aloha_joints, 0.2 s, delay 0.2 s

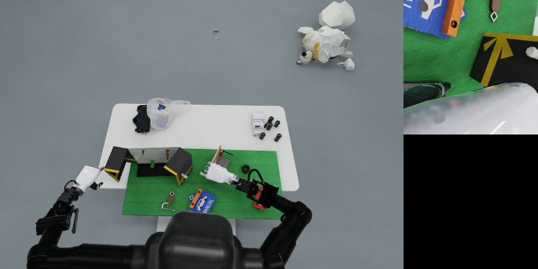R joints 58 -36 -7 80 -134 -40 2, 396 -37 165, 5 59 -81, 10 80 59, 59, tips -57 103 188, -61 181 203, -63 120 151, -83 124 141, -103 129 132. L joints -4 71 -44 -69 93 26 -28, 358 492 176, 21 -39 -90, 94 -18 29, 59, tips 35 102 188, 37 193 197, 43 126 147, 64 131 139, 85 135 132. Camera 34 -18 1286, 47 1 -88, 4 -100 1
[-0.069, 1.238, -0.764, -1.207, 1.616, 0.454, -0.486, 0.65, 0.035, 0.102, 0.188, 0.037, 0.193, 0.197, 0.043, 0.126, 0.147, 0.064, 0.131, 0.139, 0.085, 0.135, 0.132, 1.014, -0.627, -0.114, 1.390, -2.344, -0.697, 0.033, 0.64, -0.057, 0.103, 0.188, -0.061, 0.181, 0.203, -0.063, 0.120, 0.151, -0.083, 0.124, 0.141, -0.103, 0.129, 0.132]

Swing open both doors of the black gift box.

[-0.110, 1.207, -0.768, -1.146, 1.626, 0.423, -0.521, 0.70, 0.035, 0.103, 0.188, 0.037, 0.192, 0.197, 0.043, 0.126, 0.146, 0.064, 0.131, 0.139, 0.085, 0.135, 0.132, 0.992, -0.621, -0.052, 1.326, -2.312, -0.705, 0.134, 0.70, -0.057, 0.103, 0.188, -0.061, 0.180, 0.203, -0.063, 0.120, 0.151, -0.083, 0.124, 0.141, -0.103, 0.129, 0.132]
